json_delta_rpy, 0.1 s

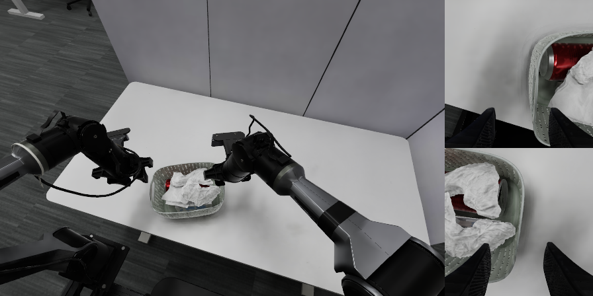R 276 26 152, 14 26 -96, 51 -84 -16, 41. L 196 256 156, 6 -13 -99, 43 -89 14, 41. Camera 25 -39 703, 52 16 -84, 29 -96 0

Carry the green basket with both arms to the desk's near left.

{"right": {"position": {"x": 0.7, "y": -1.5, "z": -0.1}, "rotation": {"roll": 0.2, "pitch": 0.2, "yaw": -1.0}, "grip": 0.40}, "left": {"position": {"x": -0.3, "y": -2.9, "z": -0.5}, "rotation": {"roll": 0.0, "pitch": 0.2, "yaw": -0.2}, "grip": 0.40}}
